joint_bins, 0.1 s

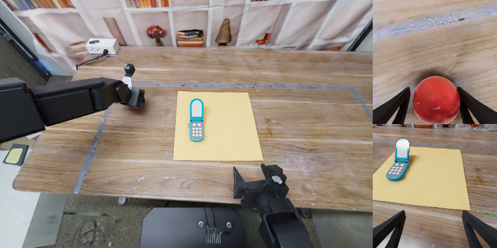R joints 22 31 49 -123 -8 -49 19, 349 -149 77, 89 10 -44, 11 -99 0, 79. L joints 57 -40 -90 79 81 28 -33, 641 233 30, 47 -11 -88, -24 -97 -1, 66. Torso joints 0. Base. Camera 222 23 545, 51 1 -86, 0 -100 -1

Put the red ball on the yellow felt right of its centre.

128 128 128 128 128 128 128 204 128 128 128 128 128 128 128 147 128 128 128 128
